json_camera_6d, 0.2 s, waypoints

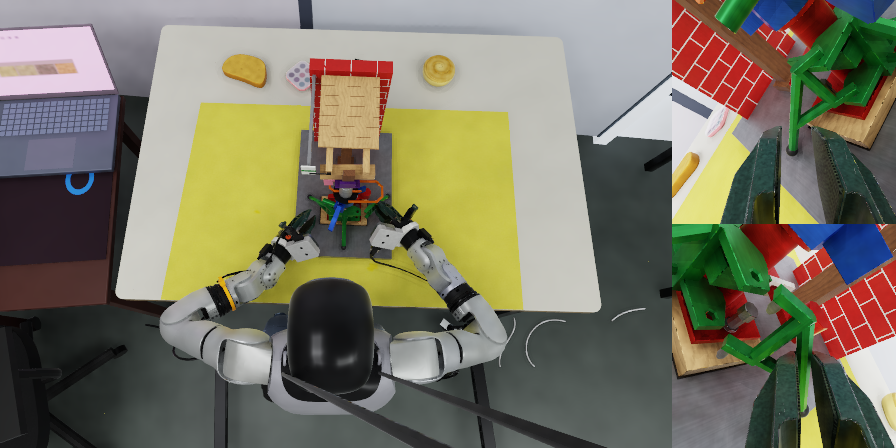R 96 -42 1010, -59 -67 46, 38 -73 -57, 8. L -59 -17 1005, 55 -72 42, 48 69 55, 17. Camera 1024, 1 -30 -96
{"right": {"position": [0.096, -0.042, 1.010], "rotation": [-0.712, 0.161, -0.683, 0.384, -0.726, -0.571], "gripper": 0.008}, "left": {"position": [-0.059, -0.017, 1.005], "rotation": [0.684, 0.097, -0.723, 0.478, 0.689, 0.545], "gripper": 0.017}}

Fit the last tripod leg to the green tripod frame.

{"right": {"position": [0.093, -0.050, 1.007], "rotation": [-0.693, 0.115, -0.711, 0.452, -0.699, -0.554], "gripper": 0.000}, "left": {"position": [-0.059, -0.018, 1.004], "rotation": [0.684, 0.097, -0.722, 0.478, 0.689, 0.546], "gripper": 0.017}}
